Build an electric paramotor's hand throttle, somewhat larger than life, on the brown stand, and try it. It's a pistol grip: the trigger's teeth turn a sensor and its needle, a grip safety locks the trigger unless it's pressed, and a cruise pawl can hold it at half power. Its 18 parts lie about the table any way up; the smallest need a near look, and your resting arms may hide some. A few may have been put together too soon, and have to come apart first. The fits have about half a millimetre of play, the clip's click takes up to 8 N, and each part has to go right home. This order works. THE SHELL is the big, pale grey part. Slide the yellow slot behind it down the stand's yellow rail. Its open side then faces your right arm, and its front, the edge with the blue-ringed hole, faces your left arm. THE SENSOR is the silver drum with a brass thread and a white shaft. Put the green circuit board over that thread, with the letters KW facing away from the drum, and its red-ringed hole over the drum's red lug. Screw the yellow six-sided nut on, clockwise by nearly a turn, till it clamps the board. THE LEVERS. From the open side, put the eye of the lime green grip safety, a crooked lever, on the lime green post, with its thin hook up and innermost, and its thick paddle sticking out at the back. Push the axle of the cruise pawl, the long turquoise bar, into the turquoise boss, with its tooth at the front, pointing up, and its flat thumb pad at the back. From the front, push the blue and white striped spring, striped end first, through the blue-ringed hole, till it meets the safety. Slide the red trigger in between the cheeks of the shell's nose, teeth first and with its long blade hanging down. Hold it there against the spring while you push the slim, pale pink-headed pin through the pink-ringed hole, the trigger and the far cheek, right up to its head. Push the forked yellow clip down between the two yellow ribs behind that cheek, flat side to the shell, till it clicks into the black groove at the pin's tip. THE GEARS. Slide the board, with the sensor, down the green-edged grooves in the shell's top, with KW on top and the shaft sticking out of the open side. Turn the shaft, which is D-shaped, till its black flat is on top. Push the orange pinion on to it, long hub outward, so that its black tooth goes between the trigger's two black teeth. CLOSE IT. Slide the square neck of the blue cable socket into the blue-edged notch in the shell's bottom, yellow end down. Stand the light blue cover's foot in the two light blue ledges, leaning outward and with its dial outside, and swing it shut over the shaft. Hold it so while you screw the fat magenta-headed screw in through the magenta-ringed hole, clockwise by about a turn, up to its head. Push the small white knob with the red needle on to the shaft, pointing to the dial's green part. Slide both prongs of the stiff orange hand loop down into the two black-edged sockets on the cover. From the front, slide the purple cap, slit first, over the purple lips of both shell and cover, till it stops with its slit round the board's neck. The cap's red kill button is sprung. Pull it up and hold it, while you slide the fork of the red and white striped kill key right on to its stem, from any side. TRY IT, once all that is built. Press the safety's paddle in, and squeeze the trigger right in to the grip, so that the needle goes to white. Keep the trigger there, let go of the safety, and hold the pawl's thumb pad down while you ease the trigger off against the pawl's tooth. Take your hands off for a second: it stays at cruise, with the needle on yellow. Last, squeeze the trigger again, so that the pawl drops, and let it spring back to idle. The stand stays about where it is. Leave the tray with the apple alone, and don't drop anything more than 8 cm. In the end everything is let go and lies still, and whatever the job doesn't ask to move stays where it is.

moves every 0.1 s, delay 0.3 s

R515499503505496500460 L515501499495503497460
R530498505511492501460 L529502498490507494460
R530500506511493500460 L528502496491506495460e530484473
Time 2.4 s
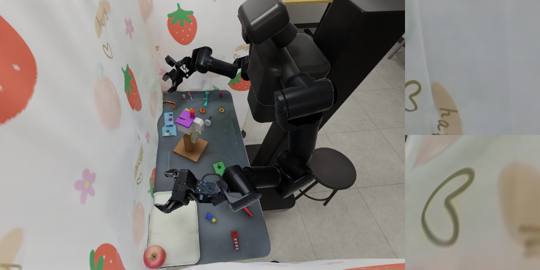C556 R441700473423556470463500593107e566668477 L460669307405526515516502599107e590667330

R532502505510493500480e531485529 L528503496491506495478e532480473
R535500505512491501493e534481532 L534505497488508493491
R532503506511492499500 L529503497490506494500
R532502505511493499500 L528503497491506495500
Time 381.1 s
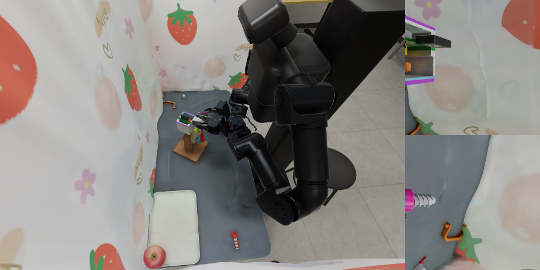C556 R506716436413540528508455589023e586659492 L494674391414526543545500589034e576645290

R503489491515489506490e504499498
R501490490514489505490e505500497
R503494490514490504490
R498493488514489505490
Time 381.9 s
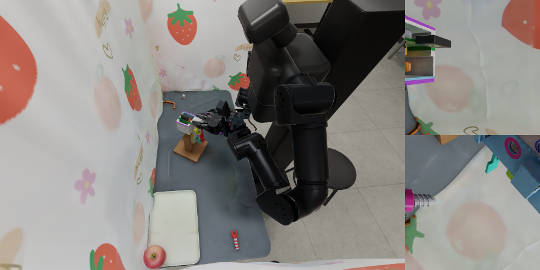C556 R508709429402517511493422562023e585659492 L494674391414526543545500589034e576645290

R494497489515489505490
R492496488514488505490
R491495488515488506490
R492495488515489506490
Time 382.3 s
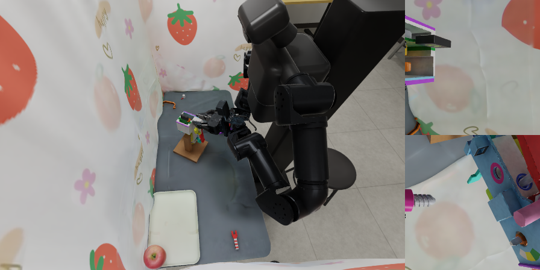C556 R506707424400508498492410542023e579661492 L494674391414526543545500589034e576645290

R492496488515489506490
R493497488515488506490
R493497488515488506490
R492498488509492505490
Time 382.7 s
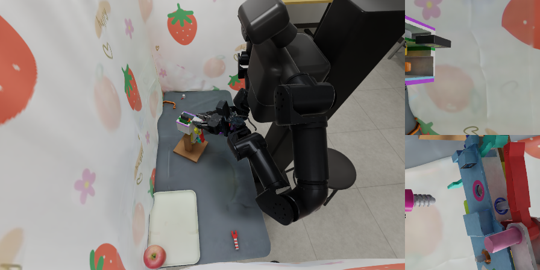C556 R503706420401503484494402520023e571662493 L494674391414526543545500589034e576645290

R492498489504496503490
R494499490
R496499491
R496499492501499501490
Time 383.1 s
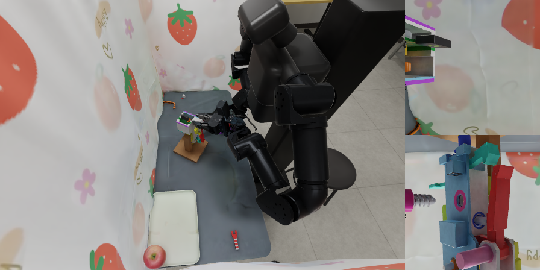C556 R500705415404501472498400503023e563662493 L494674391414526543545500589034e576645290

R496499493502498501490
R497499493
R497499493
R498499495
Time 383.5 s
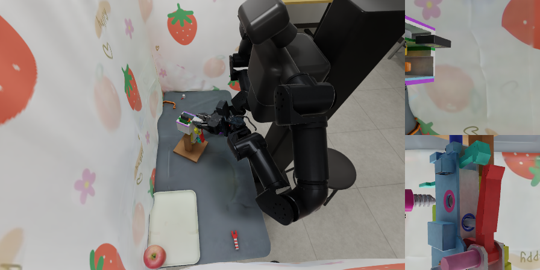C556 R498705412405500470499400501023e561663491 L494674391414526543545500589034e576645290

R499499498
hold
hold
R499500497501499501490
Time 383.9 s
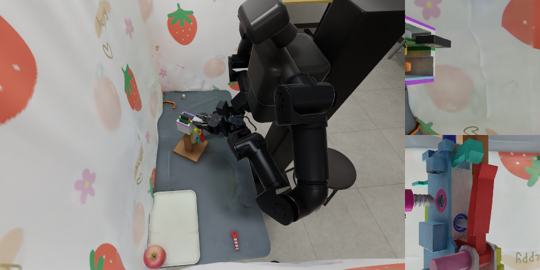C556 R498705410405500469499400501023e559664490 L494674391414526543545500589034e576645290

R497500495
R497499495
R498499497
R499500498
R499500498
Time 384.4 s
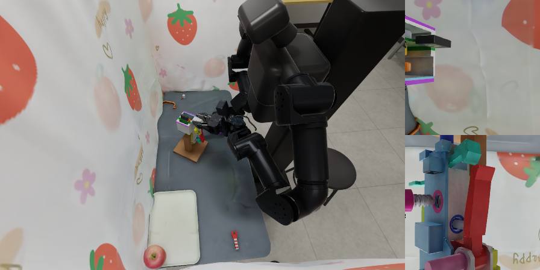C556 R497705408405500469500400500023e558664489 L494674391414526543545500589034e576645290

R499500497
R499500497
R498500497e506501498
R498500496e506502497
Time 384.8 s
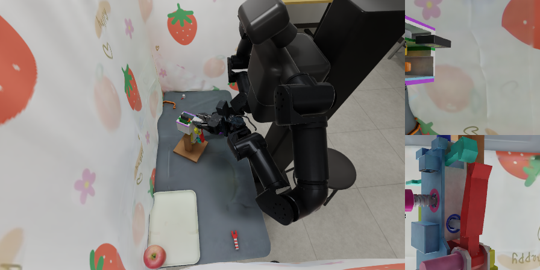C556 R496705408405500469500400500023e558664488 L494674391414526543545500589034e576645290

R499501496
R498500495
R498500496
R498500495
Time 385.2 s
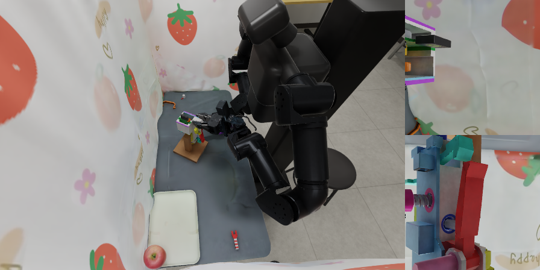C556 R496705406405500468501400500023e559665487 L494674391414526543545500589034e576645290

R498500496
R498499497
R498499497
R500500500
